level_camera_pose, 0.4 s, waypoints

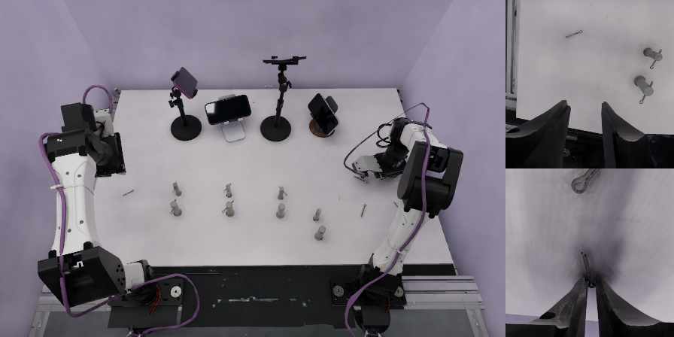R 462 947 558, 1 100 1, -22 -1 97, 7. L -360 738 447, -11 87 49, 98 0 21, 30. Camera 960, 0 85 52, 100 0 0
R615737390501600501478499597007 L410684362489587549598500521030

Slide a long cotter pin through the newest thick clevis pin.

R613729388501600500484500599000
